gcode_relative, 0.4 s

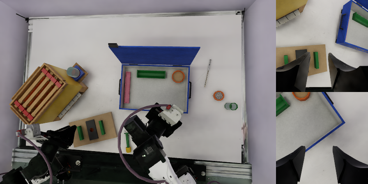R 276 -209 169, 58 -45 -68, -61 -79 1, 57. L 210 171 219, 82 -9 -56, 20 -88 43, 36. Camera 327 -194 896, 5 13 -99, 4 -99 -13

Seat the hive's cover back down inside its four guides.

T1 G91 G1 X20.8 Y-42.9 Z-8.9 A0.0 B-2.7 C-3.7 S55.6
T2 G91 G1 X-18.7 Y7.6 Z-33.8 A5.2 B4.1 C0.1 S36.6
